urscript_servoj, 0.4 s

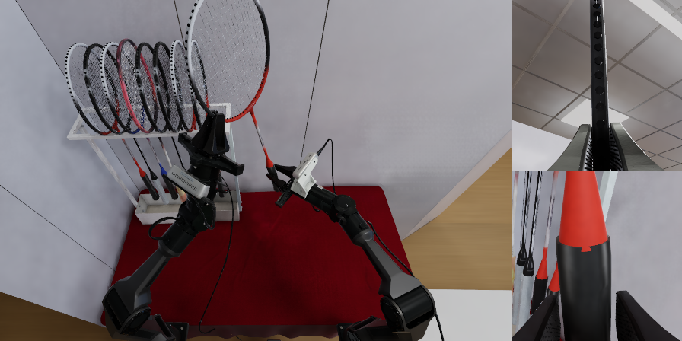R joints 20 85 -76 88 29 -107, 388 -44 473, 62 79 -5, 77 -59 25, 30. L joints -45 88 -106 -10 -38 13, 270 82 788, 42 -26 87, -62 -78 6, 9. Camera -120 1 1124, 62 1 -78, 0 -100 -2
servoj([0.3563, 1.4839, -1.3336, 1.5357, 0.5062, -1.8613]) # right
rq_move(179) # right
servoj([-0.7841, 1.5366, -1.8532, -0.1669, -0.6547, 0.2349]) # left
rq_move(232) # left

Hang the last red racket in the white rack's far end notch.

servoj([0.3562, 1.4823, -1.3334, 1.5429, 0.5064, -1.8727]) # right
rq_move(102) # right
servoj([-0.7860, 1.5397, -1.8513, -0.1705, -0.6488, 0.2451]) # left
rq_move(255) # left
